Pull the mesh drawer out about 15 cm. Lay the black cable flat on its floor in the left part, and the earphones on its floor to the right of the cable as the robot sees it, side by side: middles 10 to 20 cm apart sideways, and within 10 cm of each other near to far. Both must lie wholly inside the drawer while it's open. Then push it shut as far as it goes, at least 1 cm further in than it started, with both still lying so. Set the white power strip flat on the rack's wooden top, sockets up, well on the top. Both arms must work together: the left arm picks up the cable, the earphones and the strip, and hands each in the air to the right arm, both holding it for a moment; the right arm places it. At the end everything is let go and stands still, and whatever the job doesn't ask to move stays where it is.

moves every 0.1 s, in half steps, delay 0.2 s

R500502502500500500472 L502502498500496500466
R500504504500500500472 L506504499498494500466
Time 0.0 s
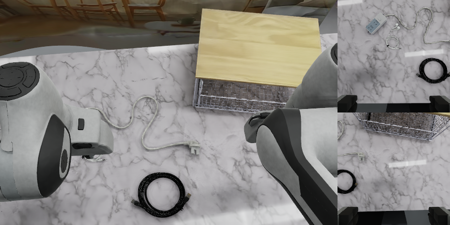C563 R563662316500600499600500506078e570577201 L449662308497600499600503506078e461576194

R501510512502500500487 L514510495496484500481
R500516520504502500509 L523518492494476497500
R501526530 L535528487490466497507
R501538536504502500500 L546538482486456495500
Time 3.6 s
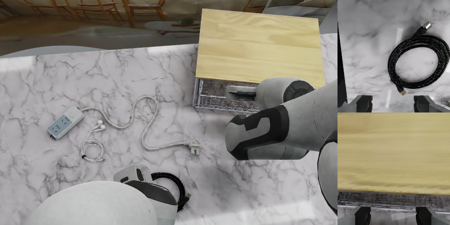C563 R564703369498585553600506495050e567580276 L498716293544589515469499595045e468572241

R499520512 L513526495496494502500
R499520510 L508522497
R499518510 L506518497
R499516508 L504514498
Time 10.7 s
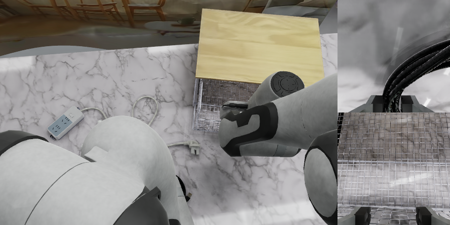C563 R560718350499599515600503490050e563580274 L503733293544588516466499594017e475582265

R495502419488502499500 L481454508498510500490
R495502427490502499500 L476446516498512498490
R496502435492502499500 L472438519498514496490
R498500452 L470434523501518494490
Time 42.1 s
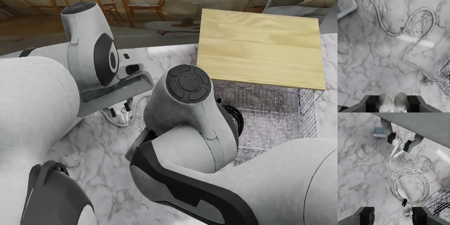C563 R493676328479597515557500582042e565570241 L471688346518594470592495540029e457577259

L498502504
L500502502
hold
hold
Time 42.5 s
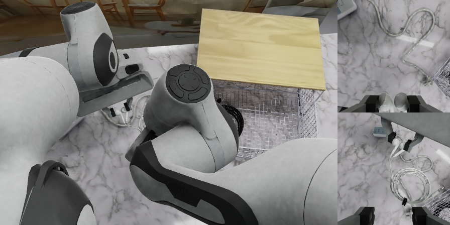C563 R493676328479597514557500582042e565570241 L471688346518594470592495539029e457577259

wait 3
R498504502
R496506504
R487514509
R481522514
R472532519
R466540523
R470532519
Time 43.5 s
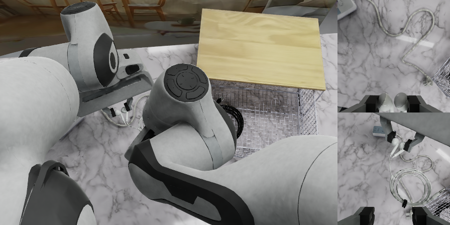C563 R492678329480597514557500582042e563570243 L471688346518594470592495539029e457577259

R472532516
R475530514
R479522510
R483522506
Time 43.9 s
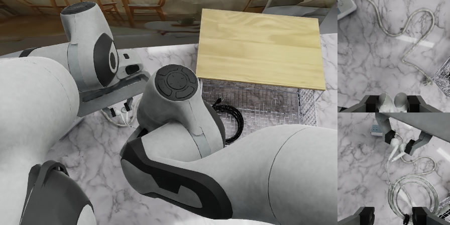C563 R489683332480597513557500582042e559571248 L471688346518594470592495539029e457577259

R486520505
R487518505
R488514503
R488514503
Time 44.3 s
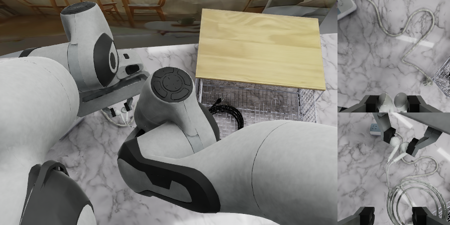C563 R487686332480597513557500582042e556572250 L471688346518594470592495539029e457577259

R488514503
R488512503
R490510503
R490508503
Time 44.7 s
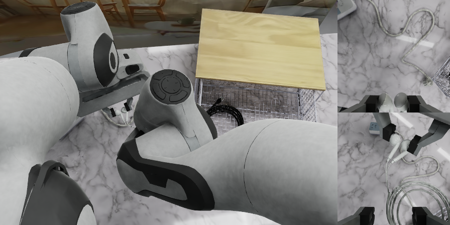C563 R487688333480597513557501582042e554572252 L471688346518594470592495539029e457577259

R490506503
R490502501
R490502501
R492500501
